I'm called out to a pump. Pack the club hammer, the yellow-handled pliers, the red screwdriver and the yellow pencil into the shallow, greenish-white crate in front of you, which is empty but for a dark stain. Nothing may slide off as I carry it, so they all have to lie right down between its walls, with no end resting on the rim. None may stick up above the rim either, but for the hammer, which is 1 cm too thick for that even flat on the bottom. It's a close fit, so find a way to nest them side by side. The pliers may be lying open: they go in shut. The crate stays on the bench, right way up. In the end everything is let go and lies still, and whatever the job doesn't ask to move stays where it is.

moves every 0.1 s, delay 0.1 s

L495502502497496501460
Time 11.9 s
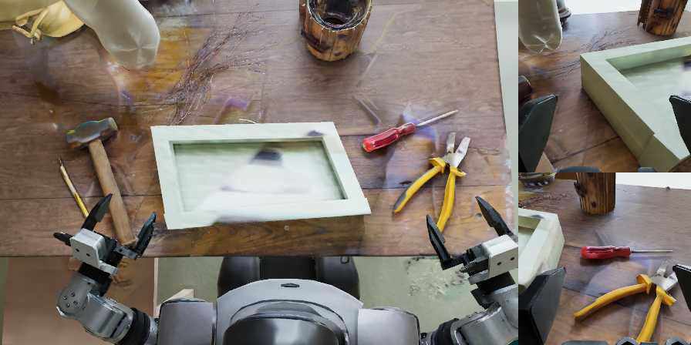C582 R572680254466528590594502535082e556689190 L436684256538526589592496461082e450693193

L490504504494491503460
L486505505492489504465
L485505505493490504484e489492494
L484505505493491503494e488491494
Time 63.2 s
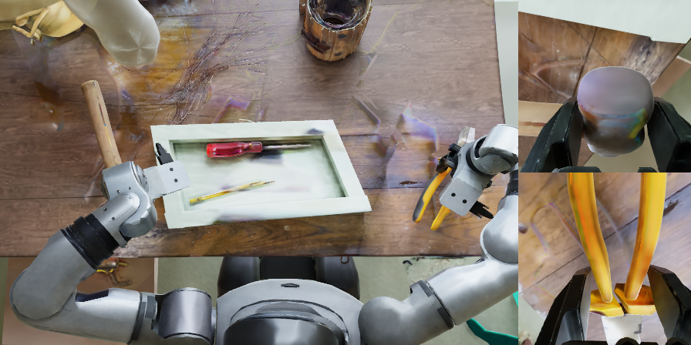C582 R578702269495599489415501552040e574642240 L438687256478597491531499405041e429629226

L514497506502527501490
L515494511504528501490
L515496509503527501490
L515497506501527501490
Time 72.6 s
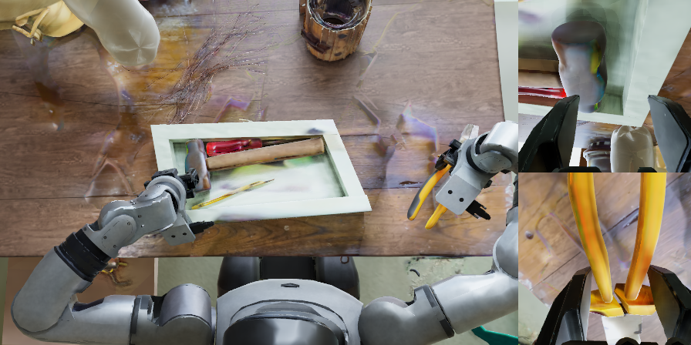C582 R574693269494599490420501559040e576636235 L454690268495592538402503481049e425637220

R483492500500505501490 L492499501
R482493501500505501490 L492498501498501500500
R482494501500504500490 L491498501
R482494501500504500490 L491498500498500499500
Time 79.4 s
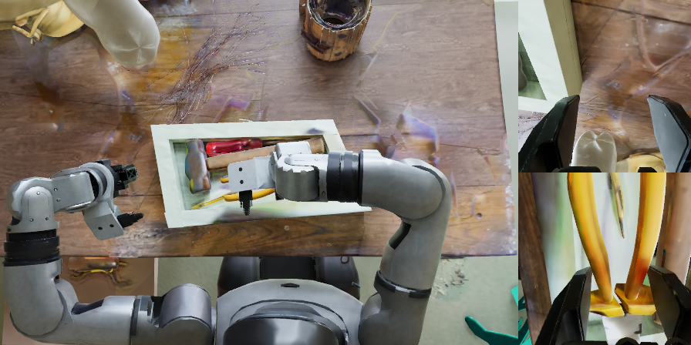C582 R501690267489599497489501599040e541630257 L430685268499597523402503482049e425637220

R498499501
hold
hold
hold
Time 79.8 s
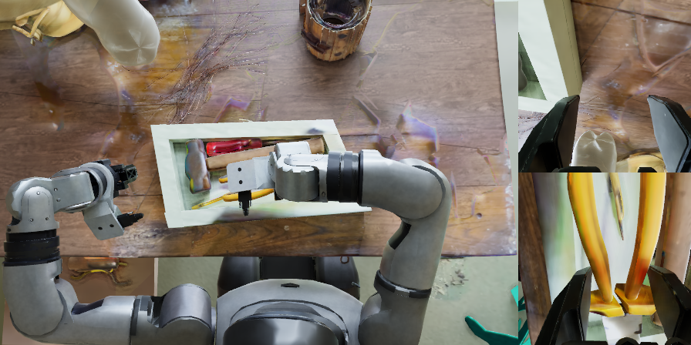C582 R500690267489599498489501599040e541630257 L430685268499597523402503482049e425637220

R501504502500497501490
R502508503500495502490
R502513502500495501490
R502516500
R501517500
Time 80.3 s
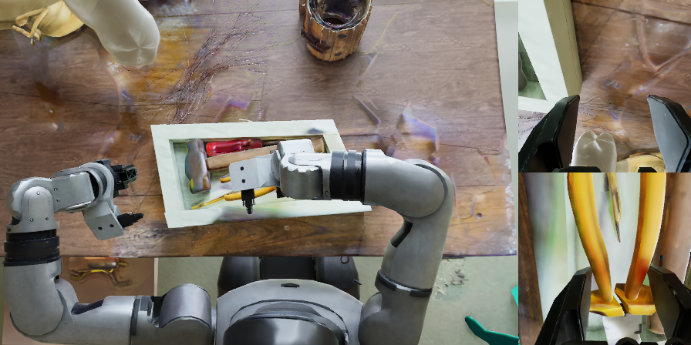C582 R501693268487599497485501599040e542632258 L430685268499597523402503482049e425637220

R501517500
R500517500
R499514500
R499511501501501500490
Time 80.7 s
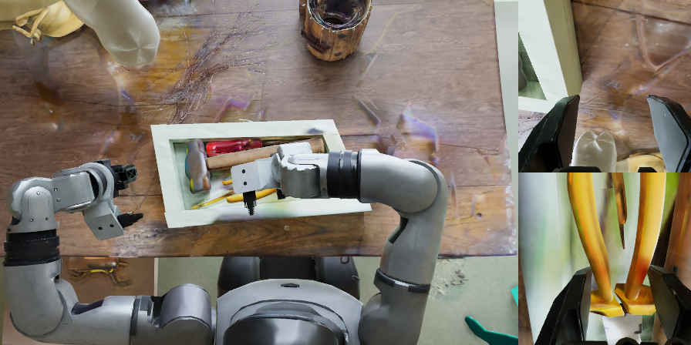C582 R500699268487599497484501599040e542636259 L430685268499597523402503482049e425637220

R499507501
R500506500
R500504499
R500504498
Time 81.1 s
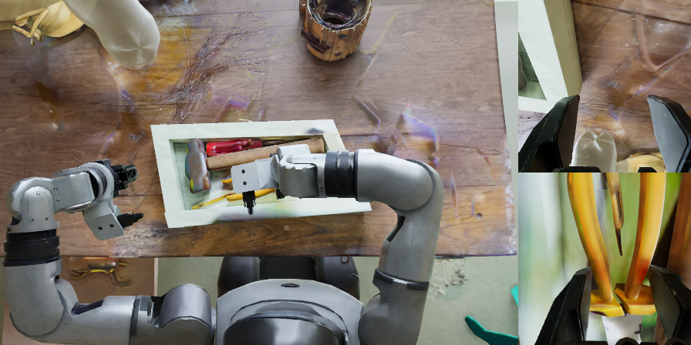C582 R500701268487599498485500599040e541638259 L430685268499597523402503482049e425637220

R500503498499500500514
R500502498499500500507
R500502498499500499505
R501502497
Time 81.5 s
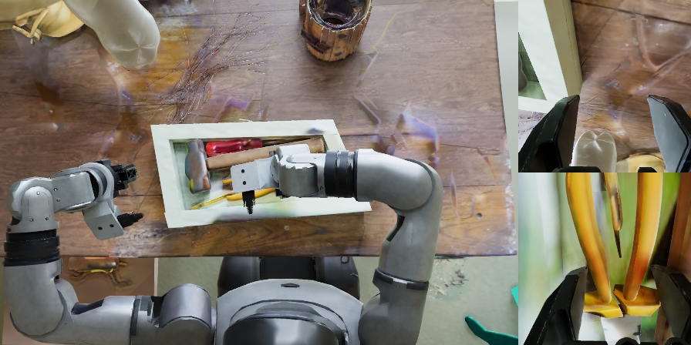C582 R500701268486599499485499599047e541638259 L430685268499597523402503482049e425637220

R502502497
R502501498
R501501498
R501495499
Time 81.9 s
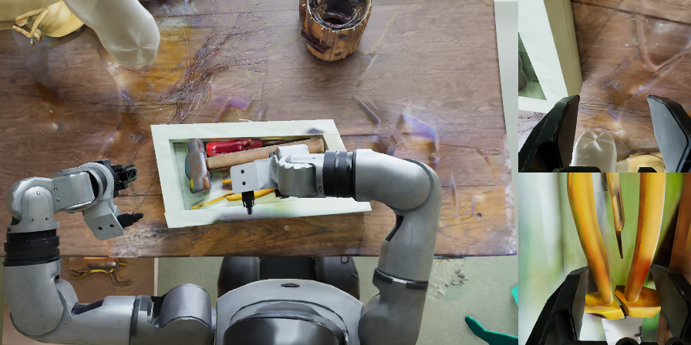C582 R500702268487599498485500599047e541638259 L430685268499597523402503482049e425637220

R501489499
R500484499
R499483499
R498483498
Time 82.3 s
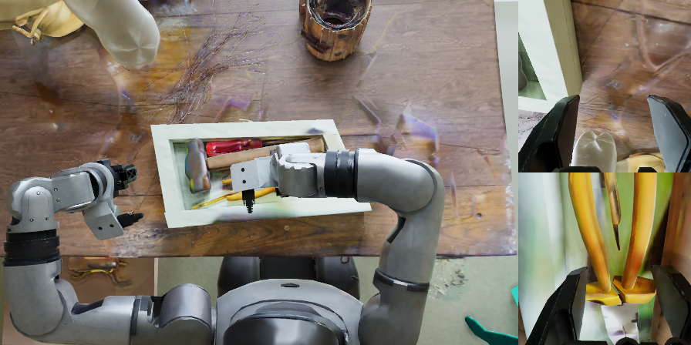C582 R500697268488599498485500599047e541635259 L430685268499597523402503482049e425637220

R499483499
R499482499
R499484499
R501485498
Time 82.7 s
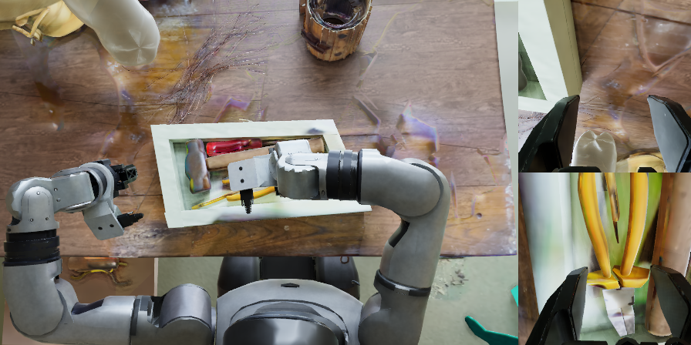C582 R500692268488599498485500599047e542631257 L430685268499597523402503482049e425637220

R504485497
R505484496
R505484495
R504484495
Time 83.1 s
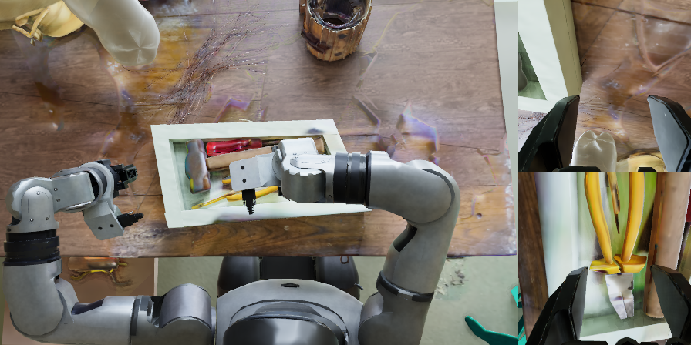C582 R502686268488599498486500599047e543627256 L430685268499597523402503482049e425637220

R504485496
R502491497
R501496498
hold
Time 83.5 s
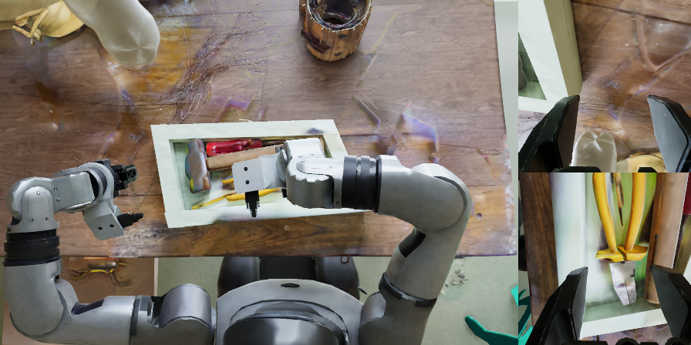C582 R503683267488599498485500599047e544625254 L430685268499597523402503482049e425637220

hold
hold
hold
hold
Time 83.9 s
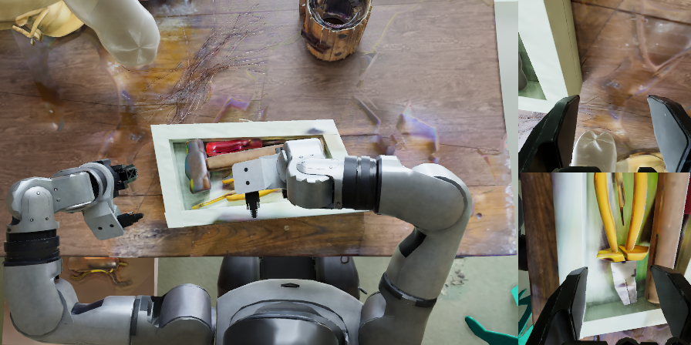C582 R503683266488599498485500599047e545625254 L430685268499597523402503482049e425637220

hold
hold
hold
hold
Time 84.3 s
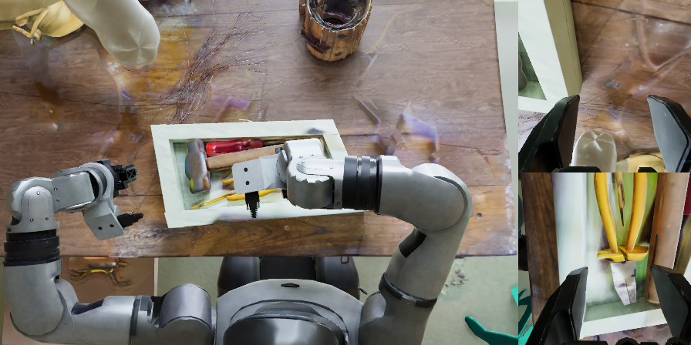C582 R503682266488599498485500599047e545625254 L430685268499597523402503482049e425637220

hold
hold
hold
hold
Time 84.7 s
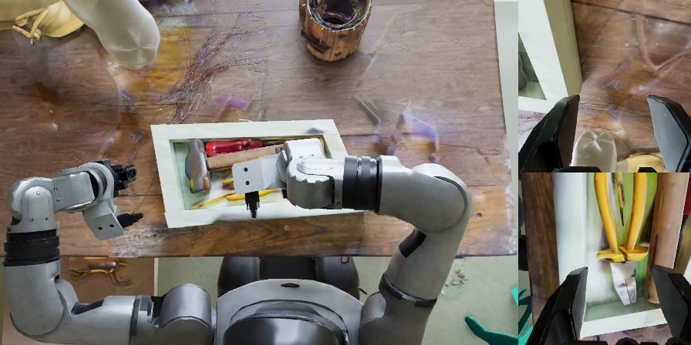C582 R503682266488599498485500599047e545625254 L430685268499597523402503482049e425637220

done
